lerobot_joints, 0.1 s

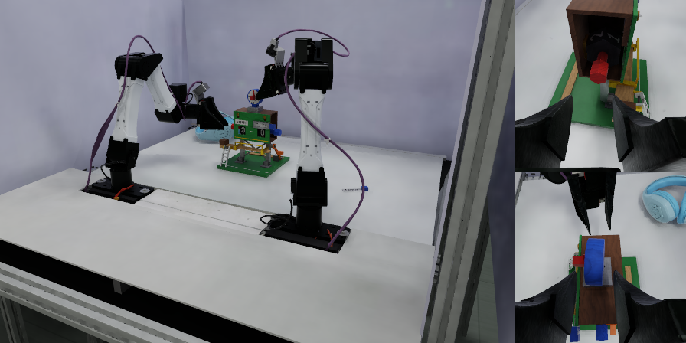R joints 22 107 96 -25 -63 -31, 379 8 262, 0 96 -27, 100 -1 -2, 40. L joints 4 110 49 60 84 1, 385 162 141, 17 -98 -1, -98 -17 0, 43. Camera -878 -591 513, 84 41 -36, 44 -90 0
{"right_j1.pos": 22.4, "right_j2.pos": 107.2, "right_j3.pos": 96.5, "right_j4.pos": -24.8, "right_j5.pos": -62.5, "right_j6.pos": -31.4, "right_grip.pos": 41, "left_j1.pos": 3.7, "left_j2.pos": 109.7, "left_j3.pos": 48.9, "left_j4.pos": 60.3, "left_j5.pos": 84.0, "left_j6.pos": 0.8, "left_grip.pos": 45}

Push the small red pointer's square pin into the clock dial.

{"right_j1.pos": 21.4, "right_j2.pos": 106.8, "right_j3.pos": 95.5, "right_j4.pos": -23.6, "right_j5.pos": -63.3, "right_j6.pos": -31.1, "right_grip.pos": 42, "left_j1.pos": 3.7, "left_j2.pos": 109.7, "left_j3.pos": 48.9, "left_j4.pos": 60.3, "left_j5.pos": 84.0, "left_j6.pos": 0.8, "left_grip.pos": 46}
